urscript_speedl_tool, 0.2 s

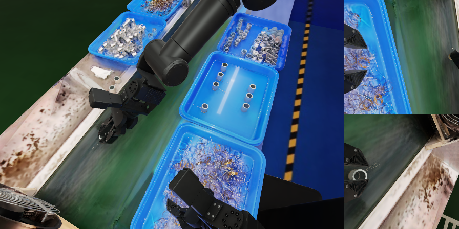R -233 564 258, -66 71 -24, -34 0 94, 24. L 13 540 67, -43 83 36, 64 0 77, 39. Camera 596, 0 85 52, 100 0 0

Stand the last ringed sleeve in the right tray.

speedl(in_tool([0.042, 0.006, -0.136, 0.00, -0.01, 0.00]), a=5) # right
rq_move(220) # right
speedl(in_tool([0.047, 0.001, -0.139, 0.00, 0.00, 0.00]), a=5) # left
rq_move(160) # left
